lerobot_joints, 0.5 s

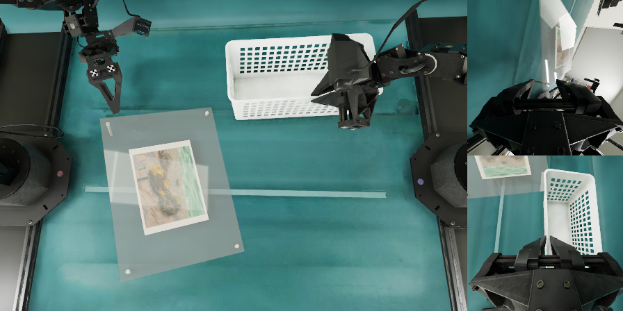R joints -30 -16 48 32 25 -61, 140 -146 120, 10 60 -80, 99 3 15, 3. L joints 63 16 31 145 -89 -129, 146 261 82, -78 -24 -58, -49 -33 81, 52. Camera -137 11 692, 27 1 -96, 0 -100 -1
{"right_j1.pos": -30.4, "right_j2.pos": -15.5, "right_j3.pos": 48.0, "right_j4.pos": 32.2, "right_j5.pos": 25.1, "right_j6.pos": -61.3, "right_grip.pos": 5, "left_j1.pos": 63.5, "left_j2.pos": 16.0, "left_j3.pos": 30.7, "left_j4.pos": 145.1, "left_j5.pos": -89.0, "left_j6.pos": -128.7, "left_grip.pos": 92}

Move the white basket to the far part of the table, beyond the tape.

{"right_j1.pos": -30.9, "right_j2.pos": -15.1, "right_j3.pos": 48.3, "right_j4.pos": 32.2, "right_j5.pos": 24.9, "right_j6.pos": -61.5, "right_grip.pos": 61, "left_j1.pos": 61.0, "left_j2.pos": 21.5, "left_j3.pos": 28.4, "left_j4.pos": 145.5, "left_j5.pos": -92.4, "left_j6.pos": -128.6, "left_grip.pos": 76}
